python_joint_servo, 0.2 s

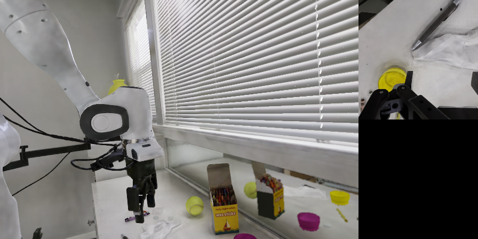R joints 3 -18 19 -168 18 152 36, 316 115 103, 1 6 -100, 50 86 5, 79. Camera 259 -530 391, 26 96 -6, 96 -27 -9
arm.servo_j([0.051, -0.322, 0.336, -2.940, 0.317, 2.655, 0.637])
arm.gripper.move(0.079)

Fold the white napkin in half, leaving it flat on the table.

arm.servo_j([0.060, -0.284, 0.339, -2.972, 0.339, 2.750, 0.627])
arm.gripper.move(0.080)
